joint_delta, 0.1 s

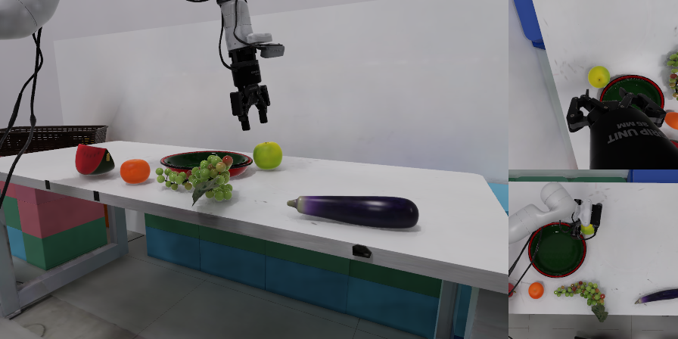R joints 49 73 135 -62 -44 -77 -43, 641 99 120, 18 -5 -98, -93 -34 -15, 83. Camera 99 -639 203, 57 79 -22, 81 -59 0

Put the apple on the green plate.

R482527496541510479516501
